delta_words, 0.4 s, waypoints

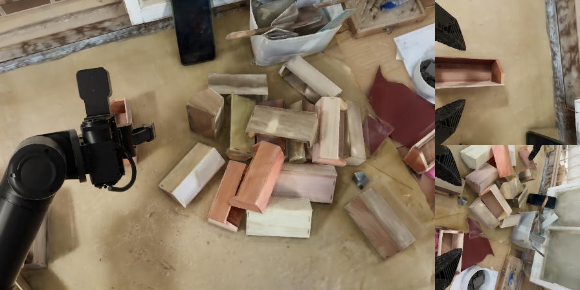R 395 744 250, -55 59 59, 74 1 68, 95. L -192 900 366, -7 87 50, 99 -1 16, 78. Camera 944, 0 94 35, 100 0 0

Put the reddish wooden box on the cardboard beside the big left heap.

L left 5 down 20 away 11 tipaway 0 close 1
